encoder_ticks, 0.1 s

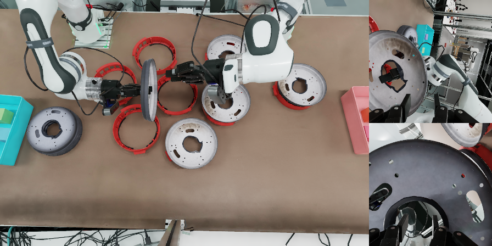R joints 25 18 -9 -130 106 98 -19, 482 -118 284, 1 100 0, -64 1 -77, 40. L joints -10 13 -24 -106 -81 127 10, 504 -18 427, -7 -95 -32, 16 -32 93, 39. Camera 881 24 1056, -33 0 -95, -1 100 0
2336,2249,1945,574,3252,3160,1836,40,1930,2201,1772,845,1121,3490,2159,39

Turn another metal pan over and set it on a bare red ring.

2336,2249,1945,574,3252,3161,1836,80,1873,2290,1752,923,1125,3569,2157,38
